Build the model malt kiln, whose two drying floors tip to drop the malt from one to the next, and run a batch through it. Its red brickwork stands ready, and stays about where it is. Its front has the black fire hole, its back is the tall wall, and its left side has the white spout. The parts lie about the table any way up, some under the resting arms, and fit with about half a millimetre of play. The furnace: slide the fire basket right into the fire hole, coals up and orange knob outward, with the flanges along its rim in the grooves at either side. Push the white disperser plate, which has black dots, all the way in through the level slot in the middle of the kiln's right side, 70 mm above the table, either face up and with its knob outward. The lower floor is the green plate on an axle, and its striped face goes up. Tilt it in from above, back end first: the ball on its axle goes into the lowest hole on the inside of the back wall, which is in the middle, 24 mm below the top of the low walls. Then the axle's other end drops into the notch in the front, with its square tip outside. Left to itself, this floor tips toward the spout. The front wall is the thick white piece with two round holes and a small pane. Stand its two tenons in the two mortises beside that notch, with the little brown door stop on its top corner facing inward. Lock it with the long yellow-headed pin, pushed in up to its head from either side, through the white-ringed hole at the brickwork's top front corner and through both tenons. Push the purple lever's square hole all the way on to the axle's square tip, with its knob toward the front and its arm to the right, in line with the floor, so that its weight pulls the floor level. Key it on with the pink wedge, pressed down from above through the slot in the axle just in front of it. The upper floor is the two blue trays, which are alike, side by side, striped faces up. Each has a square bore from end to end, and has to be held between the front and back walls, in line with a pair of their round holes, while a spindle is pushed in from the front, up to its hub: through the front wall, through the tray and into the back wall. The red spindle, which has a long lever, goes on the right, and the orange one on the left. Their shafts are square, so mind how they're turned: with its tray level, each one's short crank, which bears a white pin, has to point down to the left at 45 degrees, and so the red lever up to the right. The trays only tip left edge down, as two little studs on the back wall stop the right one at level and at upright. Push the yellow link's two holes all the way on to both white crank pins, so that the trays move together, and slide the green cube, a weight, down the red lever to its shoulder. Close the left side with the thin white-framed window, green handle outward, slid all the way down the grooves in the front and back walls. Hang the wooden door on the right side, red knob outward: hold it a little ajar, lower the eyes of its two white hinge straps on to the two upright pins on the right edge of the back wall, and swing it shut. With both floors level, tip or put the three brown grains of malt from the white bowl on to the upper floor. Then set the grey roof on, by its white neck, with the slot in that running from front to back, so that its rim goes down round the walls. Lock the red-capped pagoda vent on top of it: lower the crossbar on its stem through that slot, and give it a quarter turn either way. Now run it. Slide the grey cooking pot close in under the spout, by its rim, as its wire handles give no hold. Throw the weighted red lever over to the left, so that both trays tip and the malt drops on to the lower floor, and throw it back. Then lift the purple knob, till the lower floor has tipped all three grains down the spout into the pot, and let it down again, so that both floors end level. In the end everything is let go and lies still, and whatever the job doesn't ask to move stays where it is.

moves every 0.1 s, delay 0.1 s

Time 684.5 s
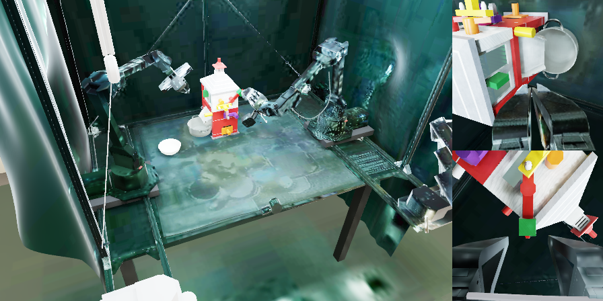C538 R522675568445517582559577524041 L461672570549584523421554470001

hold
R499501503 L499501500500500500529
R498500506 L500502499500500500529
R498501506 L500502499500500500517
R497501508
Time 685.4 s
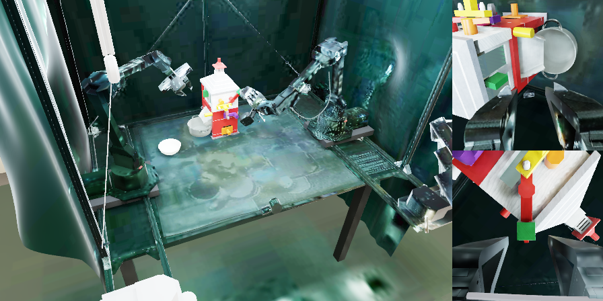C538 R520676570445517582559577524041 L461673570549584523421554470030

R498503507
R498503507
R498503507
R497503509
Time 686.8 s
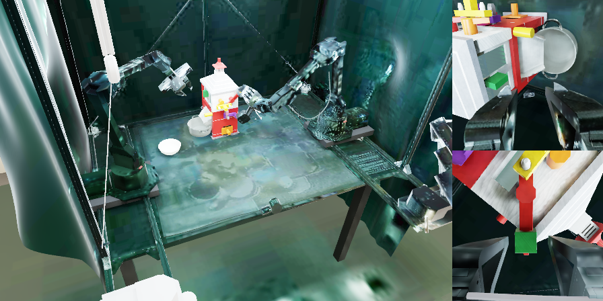C538 R517677576444517581559577525041 L461673570549584523421554471030

hold
hold
hold
R500500500500500500460
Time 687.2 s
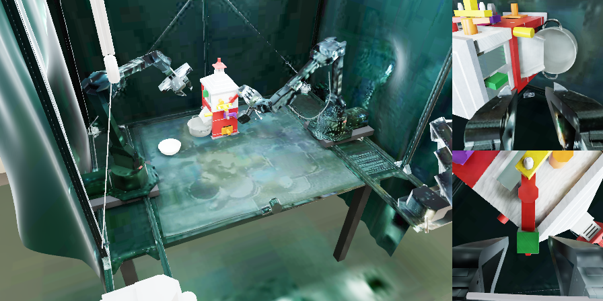C538 R517677576444517581559577525041 L461673570549584523421554471030

R500501499500500500460
R500501500500500500474
R500500500500500500479
R500500500500500500479
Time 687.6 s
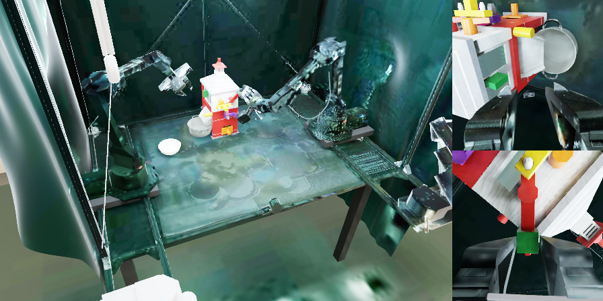C538 R517677576444517581558577525022 L461673570549584523421554471030

R500500500500500500479
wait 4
R499498500503500494490
R497496499505500488490
R497495499504500488490
R496495499504501487490
R495495498505501485490
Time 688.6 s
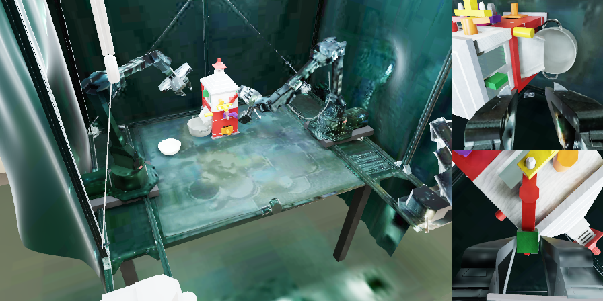C538 R516675576445519582568567530022 L461673570549584523421554471030

R495495499504501488490
R495495499505501487490
R494495498505501485490
R495495499504501488490
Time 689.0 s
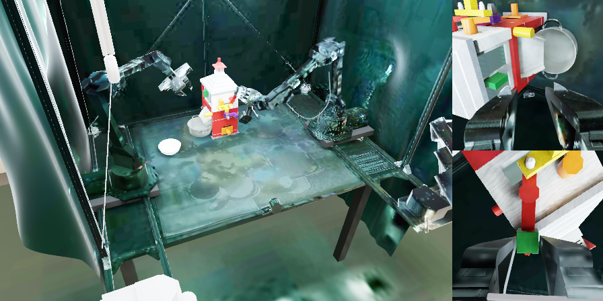C538 R515674575449522583579551535022 L461673570549584523421554471030

R495496499504502488490
R493495498506501486490
R494497499505501487490
R494497499504501487490
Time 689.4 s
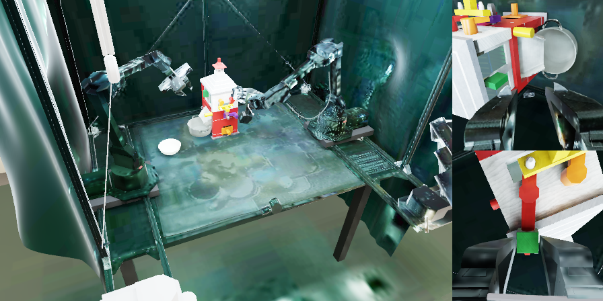C538 R513673574453524585585536538022 L461673570549584523421554471030

R493497499505502485490
R494497499504502488490
R494497498504501488490
R493497498505501485490
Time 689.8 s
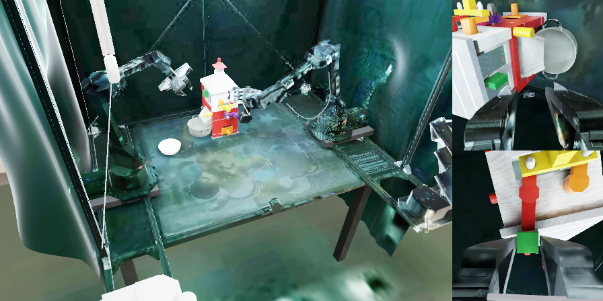C538 R511672574457525587590519539022 L461673570549584523421554471030

R494498498504501487490
R494499498504501487490
R493499498505501485490
R494499498504501488490
